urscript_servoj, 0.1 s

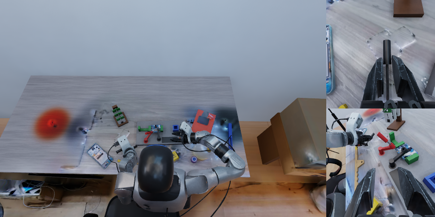R joints -38 -73 43 -20 75 20 33, 250 -54 136, 19 89 -42, 90 -33 -29, 32. L joints 5 8 5 -44 -42 60 61, 245 229 31, 65 47 -60, 55 -83 -6, 11. Camera -99 -28 1049, 50 3 -87, 2 -100 -2
servoj([-0.6637, -1.2808, 0.7500, -0.3522, 1.3136, 0.3493, 0.5820]) # right
rq_move(157) # right
servoj([0.0831, 0.1416, 0.0810, -0.7669, -0.7410, 1.0453, 1.0592]) # left
rq_move(220) # left

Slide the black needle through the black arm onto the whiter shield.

servoj([-0.8173, -1.1904, 0.7931, -0.0836, 1.2671, 0.4050, 1.0355]) # right
rq_move(156) # right
servoj([0.4711, 0.3409, -0.3196, -0.8625, -0.3317, 0.4843, 0.7787]) # left
rq_move(255) # left
